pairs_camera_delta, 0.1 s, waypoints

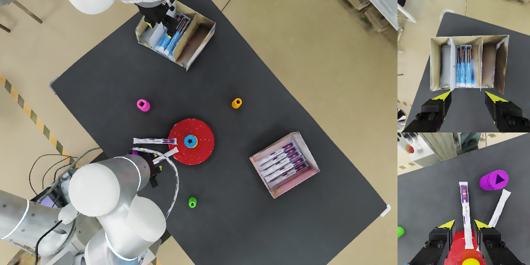R -147 104 775, 13 -1 99, -40 -91 5, 34. L -119 -329 710, 0 5 100, 86 51 -3, 59. Camera 845, 0 -5 -100

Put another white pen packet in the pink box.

R: position x=-10 y=+0 z=+7 rotation rx=+0.1 ry=+0.2 rz=-5.8 grip=+1 | L: position x=+0 y=+0 z=+0 rotation rx=+0.1 ry=-0.2 rz=-0.3 grip=+1
